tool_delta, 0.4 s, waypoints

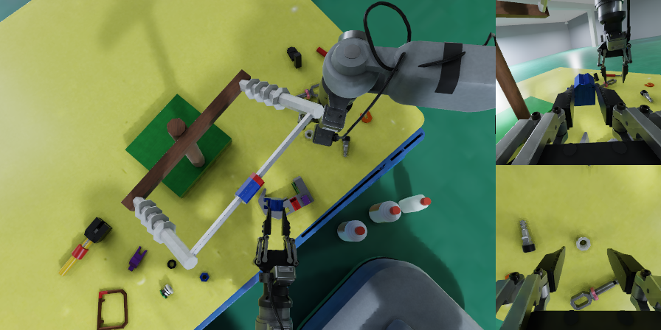R 162 879 258, -6 100 -4, -98 -5 19, 54. L 60 792 51, 3 4 100, 99 12 -3, 26. Camera 957, 0 98 19, 100 0 0

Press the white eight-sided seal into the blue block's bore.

R490500520506495489501 L500500500500500500474
